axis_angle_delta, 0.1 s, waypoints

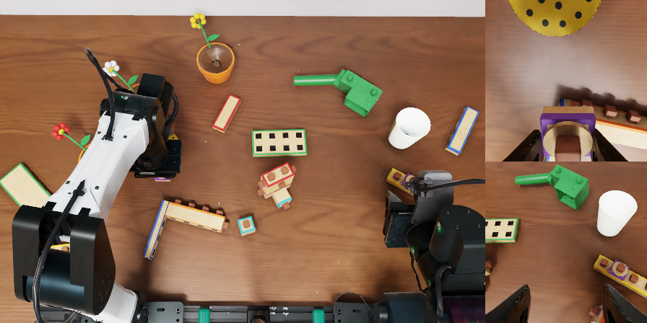R 207 -244 219, 80 3 -60, 2 -100 -1, 46. L 286 199 110, -5 1 -100, 0 -100 -1, 30. Camera 24 31 901, 34 0 -94, 0 -100 0

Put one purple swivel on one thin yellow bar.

right position: 0.0 -0.3 0.4; rotation: -0.10 -0.54 -0.83 1.3; gripper: 4.7
left position: -1.4 12.0 0.9; rotation: 0.02 -0.01 1.00 35.0; gripper: 0.0
